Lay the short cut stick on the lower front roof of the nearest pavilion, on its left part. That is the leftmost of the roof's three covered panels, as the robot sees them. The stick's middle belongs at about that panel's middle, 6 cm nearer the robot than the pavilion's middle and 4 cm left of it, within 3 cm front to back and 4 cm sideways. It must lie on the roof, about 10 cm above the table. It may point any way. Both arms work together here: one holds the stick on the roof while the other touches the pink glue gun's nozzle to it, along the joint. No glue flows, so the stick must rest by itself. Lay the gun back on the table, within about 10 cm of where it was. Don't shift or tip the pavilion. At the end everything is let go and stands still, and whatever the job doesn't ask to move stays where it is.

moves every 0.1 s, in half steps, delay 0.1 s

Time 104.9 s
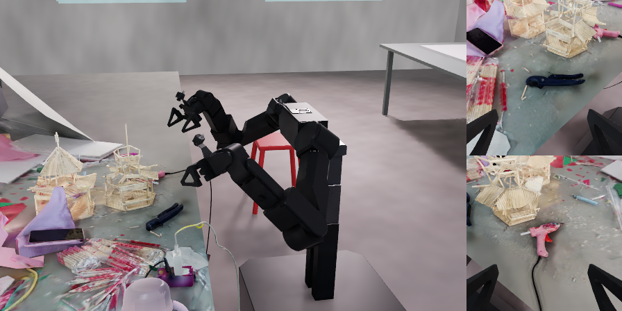C520 R440662772436558449437499578099e497691845 L464662640429557541551501586099e557686606

B506499499
hold
hold
hold
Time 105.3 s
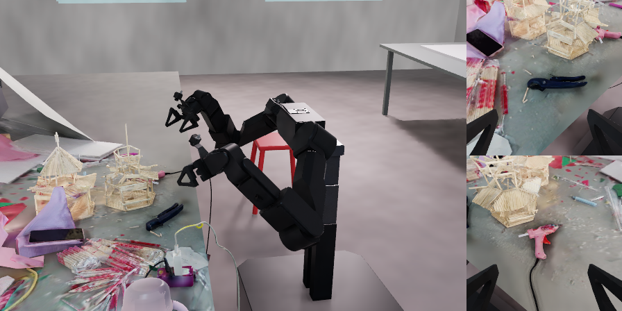C520 R439662772436558449437499578099e495691845 L463662640429557541551501586099e555686606

R491522490502496498492 L484524499495504493486
R483544479505494495492 L468550499492508487486
R479558478506494489500e502484512 L460554497494508485493e483468491
R475564478506494487492e499474518 L458550495492508487486e482458487
R475564490514496488492 L464556486486508484486
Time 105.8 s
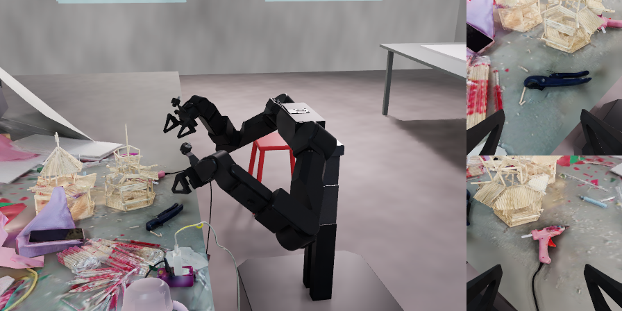C520 R437669766441560446433499574089e495691845 L457672642437564544557501582081e551684606

R473546493510500491495 L465544480490504486492
R474544486508498491492e489472506 L460550485492504487486e470468497
R473548477506494491492e485468504 L454554498490508486486e462464500
R476546488510496491495 L463552488486506484492
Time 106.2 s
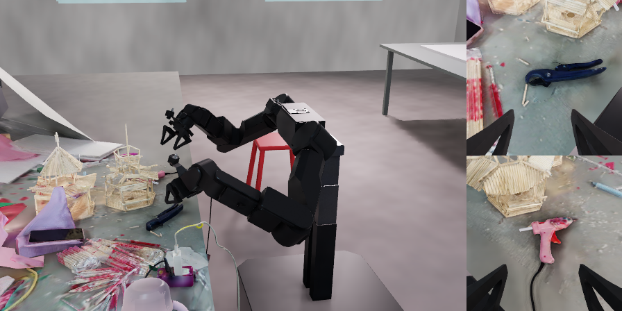C520 R434680762447566448430499571076e494689846 L450682641445572542562501578058e546680606

R468546495510500491491 L462548484490504486486
R472546485507496493491 L458552495492506487486e454478509
R473542481505496493495e481480493 L460550499494506487492e456468507
R481524491e486472502 L477526490493502491500
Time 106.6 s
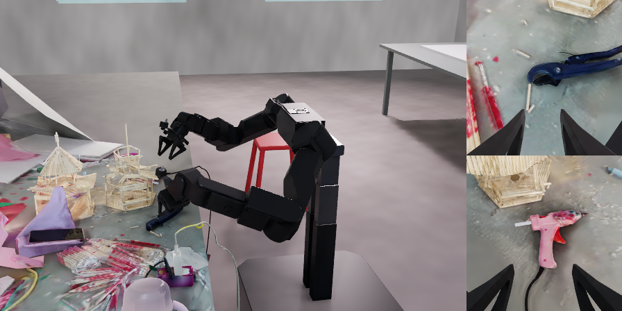C520 R430690759452572449427500568064e492687845 L443693641455580539567501574039e538676607

R484516499505500497492 L479518491495500493486
R481516505504502499492 L480522497495504495486
R481522503505500497495 L478522500497504495492e475474504
R484516499505500497500e490482498 L482516497497502495500e480466501
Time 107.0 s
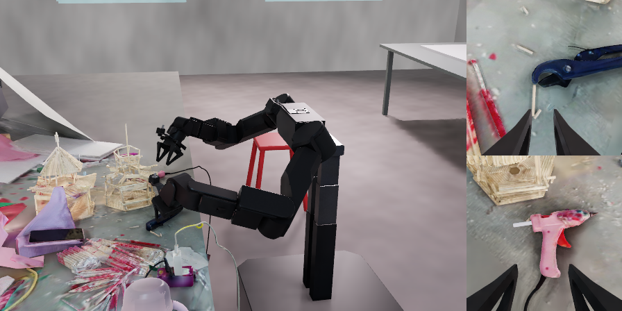C520 R428695757455575451426500567056e490684844 L439699641460583538569500572024e533673608

R485510495e488480498 L490508488493500495500
R488506498 L490506488
R488508502502500498500 L491508492498500498500
R488510502 L488510496497502495500e483478503
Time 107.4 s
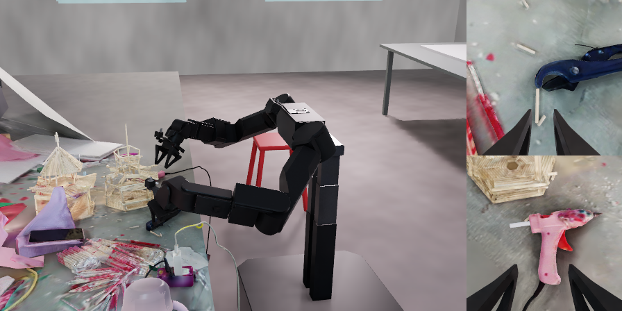C520 R427697756456575451425499566056e489683843 L437701640463585536569500572024e530670609

R488510498 L486508500e481474505
R490504496500500498500 L488500496
R492500497e492484499 L494498499
R492498501e494484501 L498496502
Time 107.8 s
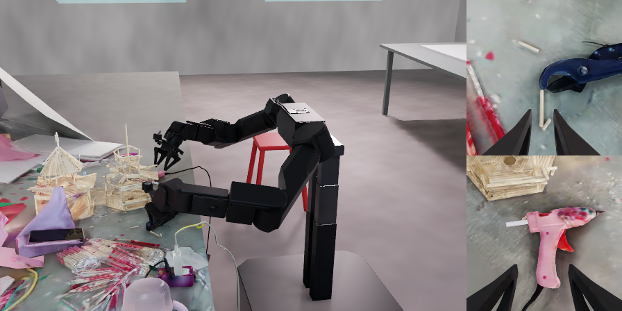C520 R426699755457576452425500566056e488683843 L436703639465587535570500572024e528667609

R493494505 L497494504
R492496509 L497494504
R492496509 L497494504
R492496509 L497494504
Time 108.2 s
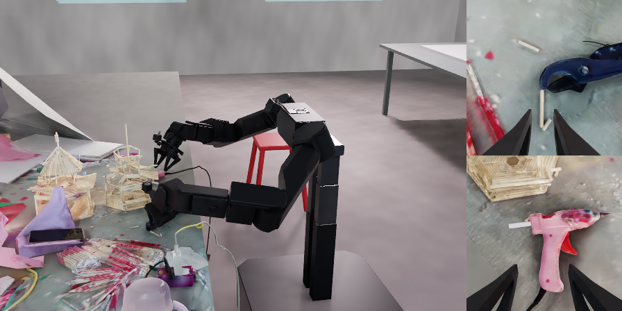C520 R426699754458577451424500565056e487682842 L436704639465587535570500572024e528667609

R495496507 L498496502
R497498504
hold
hold
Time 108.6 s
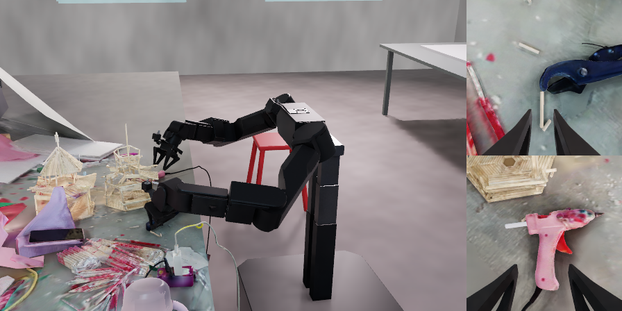C520 R426698755457577452425500566056e487681843 L435703639465587535570500571024e527667610

R496506497 L500502500
R495510495 L500506500500502500500
R495510495 L500508500
R495512491 L498512498
R496514489 L498512498e498490500
